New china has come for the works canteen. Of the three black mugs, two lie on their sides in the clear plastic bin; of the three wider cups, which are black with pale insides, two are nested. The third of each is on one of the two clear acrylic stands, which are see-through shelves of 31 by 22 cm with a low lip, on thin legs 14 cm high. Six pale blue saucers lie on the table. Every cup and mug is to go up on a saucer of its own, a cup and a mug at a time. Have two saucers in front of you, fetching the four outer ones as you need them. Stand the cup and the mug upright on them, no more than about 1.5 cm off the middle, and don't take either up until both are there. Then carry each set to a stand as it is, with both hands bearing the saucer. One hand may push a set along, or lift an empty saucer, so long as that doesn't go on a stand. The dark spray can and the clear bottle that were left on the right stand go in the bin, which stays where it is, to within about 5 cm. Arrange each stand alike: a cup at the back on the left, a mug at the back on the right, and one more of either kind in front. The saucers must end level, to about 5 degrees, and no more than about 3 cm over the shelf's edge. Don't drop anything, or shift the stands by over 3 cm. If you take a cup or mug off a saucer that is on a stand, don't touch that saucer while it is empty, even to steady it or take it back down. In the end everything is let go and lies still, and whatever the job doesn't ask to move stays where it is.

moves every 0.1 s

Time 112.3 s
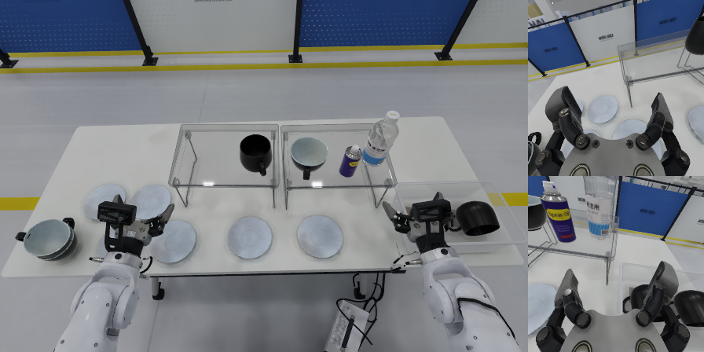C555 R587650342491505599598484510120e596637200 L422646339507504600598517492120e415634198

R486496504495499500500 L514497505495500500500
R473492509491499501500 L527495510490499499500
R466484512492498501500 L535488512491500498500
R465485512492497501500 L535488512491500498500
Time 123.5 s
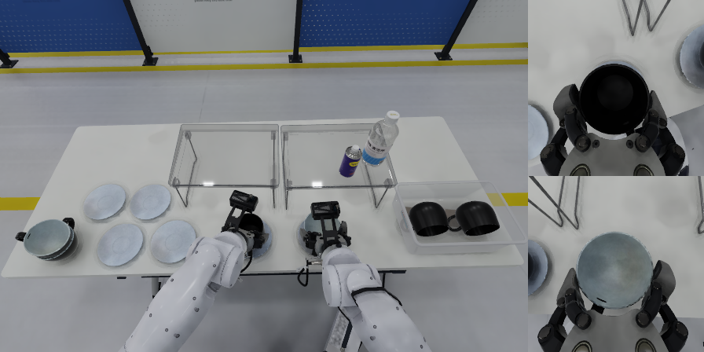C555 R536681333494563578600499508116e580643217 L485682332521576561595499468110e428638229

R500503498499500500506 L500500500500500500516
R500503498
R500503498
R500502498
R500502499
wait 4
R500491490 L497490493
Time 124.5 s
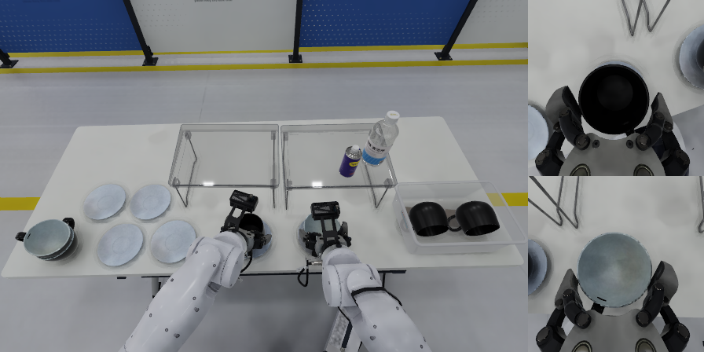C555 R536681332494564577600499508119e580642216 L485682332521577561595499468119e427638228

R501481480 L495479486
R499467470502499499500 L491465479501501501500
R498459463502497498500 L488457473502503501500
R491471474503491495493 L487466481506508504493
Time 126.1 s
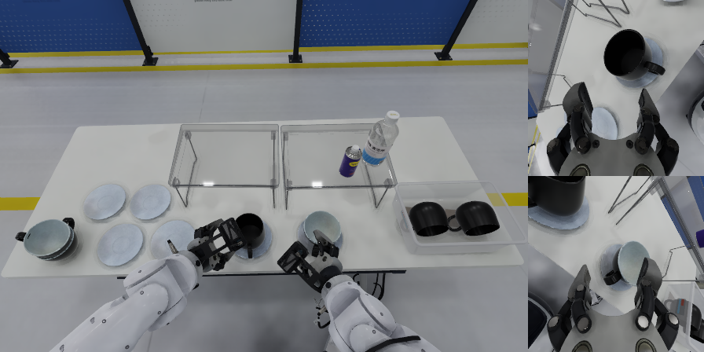C555 R524673318471551581561444556080e602635217 L469668321538562569546551428079e395621219

R490506500505486488492 L494508499508514508493
R489505501505485488489 L494509499508514508489
R490505501506486488493 L494510500508514509493
R490505501506486488490 L495511500508514509489
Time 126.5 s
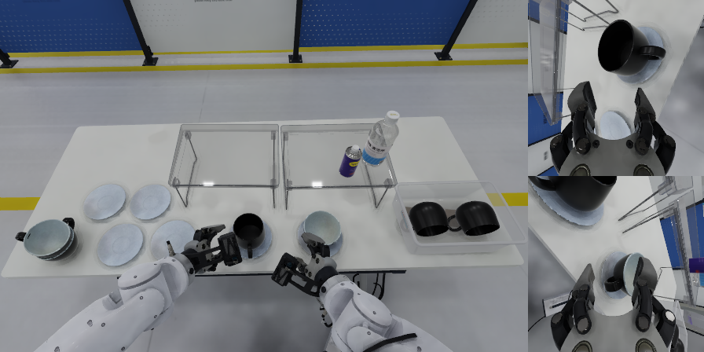C555 R519676318464550579538431562067e604633222 L468671321544559568524565428066e390616220

R490506500506485488493 L495510499508514509493
R490505501506485488489 L494511499508514509489
R490506501505486488492 L494510499508515509493
R490506501506486488489 L494511500508514509490
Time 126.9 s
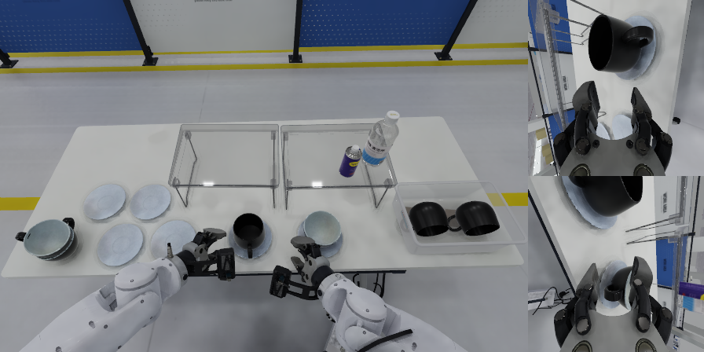C555 R515678317456550574512421560054e606631227 L466675321551557564500575434054e388612222

R491506501506486488492 L494510500508514509493
R491506500505486488489 L495510499508514508489
R490505501506485488493 L494510500508514508492
R490506501506485488490 L494511500508514509489
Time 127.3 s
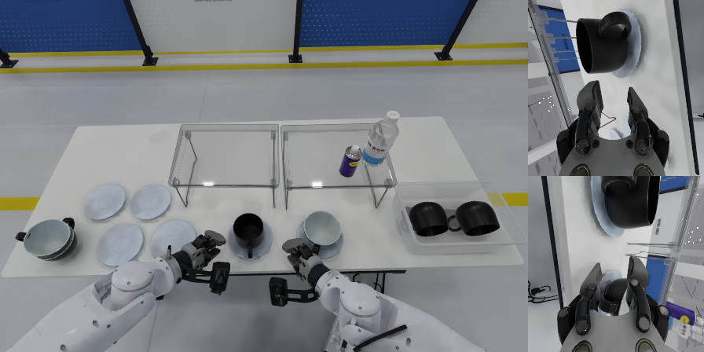C555 R511681317449552569486417553042e607629232 L464679321557556560477581446040e387610224

R491506501505486488493e499497512 L493510500508514509493
R495503501503492493495 L496506500504508505500
R495502501503493495492 L496506500504507505493
R493503500504491493493 L498506499506509505493
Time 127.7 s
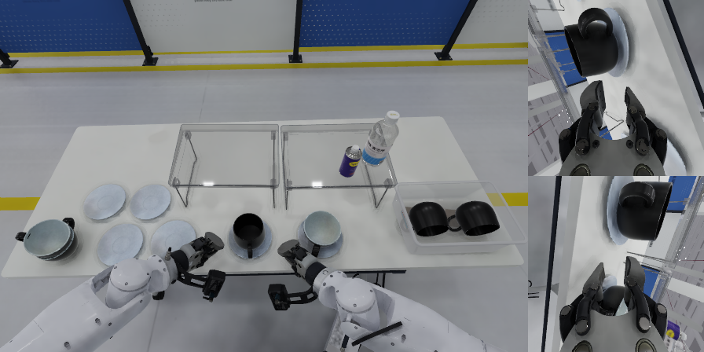C555 R509683317446555564469416545032e607627236 L462682321561556556462583458031e387609226

R494503501504491492500 L496507500505508505500
R493503501504491492493 L496506500504508505493
R493503501504491493493 L497505500505509505493
R493504501503491493495 L497506500505510506500
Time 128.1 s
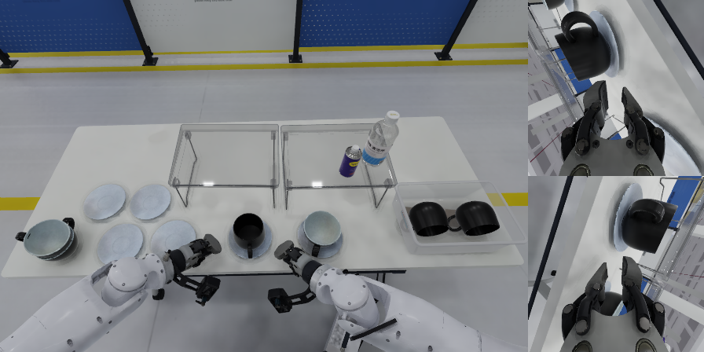C555 R506684317444557561457418537024e606626239 L461684321563557553453582468023e387609228

R496502501502494495500 L498505500503506504500
R498499501501497498500
hold
hold
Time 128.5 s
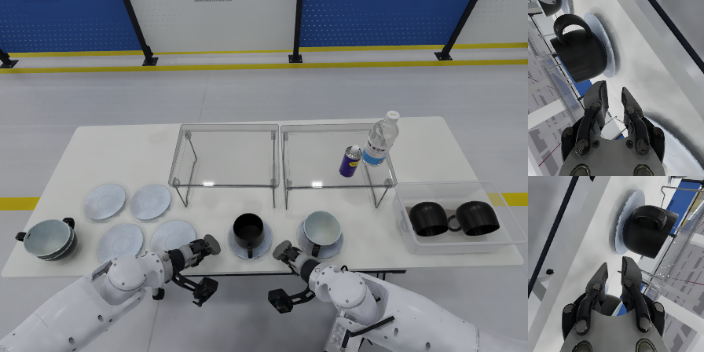C555 R505685317444558559451419533023e605626242 L460685321563558551448581472022e387609229

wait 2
R495508504 L507508502
R490515508 L513515504
R492512505 L509512502
R492507506501501500500 L508507503
